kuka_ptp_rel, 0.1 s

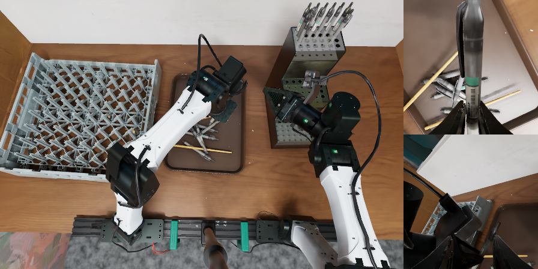R joints -2 65 49 0 -45 35, 353 -151 323, 72 67 -20, 37 -60 -71, 30. L joints -39 115 111 -70 -3 -5, 357 -21 196, 25 -12 -96, -54 -84 -4, 10. Camera 24 19 906, 34 1 -94, 2 -100 -1

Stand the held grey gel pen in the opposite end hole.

R: PTP_REL {A1 1.52, A2 -0.83, A3 -3.08, A4 3.24, A5 -0.08, A6 5.06}
R: GRIP(30.5)
L: PTP_REL {A1 0.45, A2 -1.86, A3 1.40, A4 -3.55, A5 2.00, A6 1.90}
L: GRIP(0.0)
